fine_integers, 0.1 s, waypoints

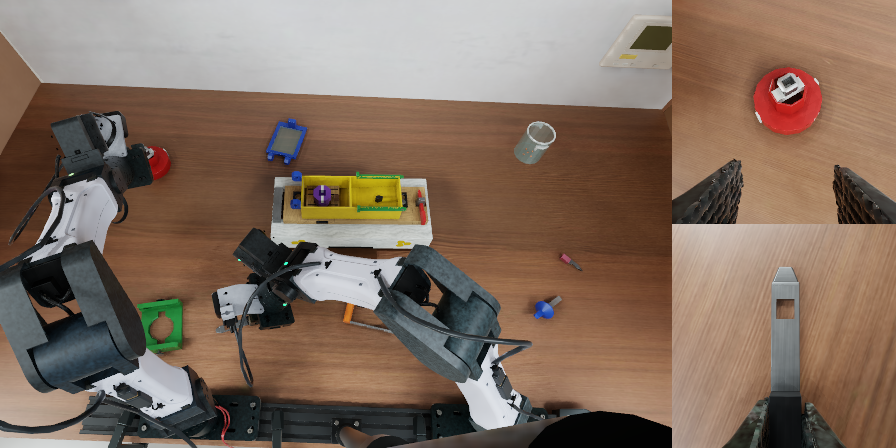R 177 178 17, -18 47 -86, 94 34 -1, 14. L 430 425 148, 68 19 -71, 28 -96 1, 43. Camera -32 33 836, 45 0 -89, 3 -100 2
17722,17782,1711,-15416,-21853,-4016,1369,42976,42455,14789,-27852,-4010,-11515,4324

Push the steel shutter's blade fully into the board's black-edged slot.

17929,17589,1911,-15529,-21957,-4225,0,42976,42455,14989,-27802,-3981,-11539,4232
